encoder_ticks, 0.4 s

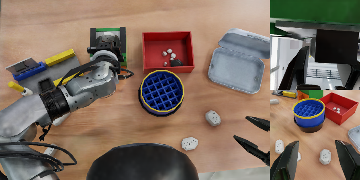R joints 45 -49 -44 -23 53 3 69, 147 -237 157, 59 70 -40, 73 -67 -9, 49. L joints -85 52 -85 -5 73 5 -56, 408 77 120, 87 -2 -50, 0 100 -4, 36. Camera 113 16 689, 25 -1 -97, -4 -100 0
2558,1494,1546,1785,2646,2078,2833,49,1083,2634,1082,1986,2876,2100,1406,36

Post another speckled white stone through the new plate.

2558,1494,1546,1785,2646,2078,2833,50,1089,2625,1078,2000,2882,2104,1415,0
